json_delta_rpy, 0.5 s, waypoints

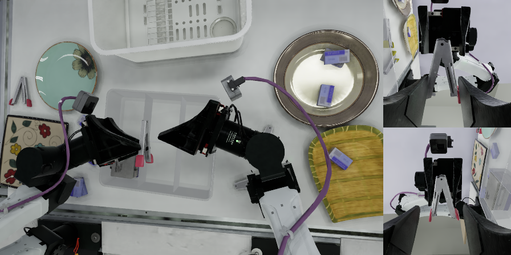R 296 -51 189, 37 93 -1, -2 -1 -100, 60. L 271 19 188, 38 -93 -1, 2 0 100, 41. Camera 298 -197 707, 2 20 -98, 1 -98 -20

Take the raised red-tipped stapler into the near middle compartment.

{"right": {"position": {"x": 1.7, "y": 27.2, "z": 1.4}, "rotation": {"roll": 0.1, "pitch": -1.0, "yaw": 0.6}}, "left": {"position": {"x": 0.0, "y": 0.2, "z": 1.0}, "rotation": {"roll": 0.0, "pitch": -0.3, "yaw": -0.1}, "grip": 0.31}}
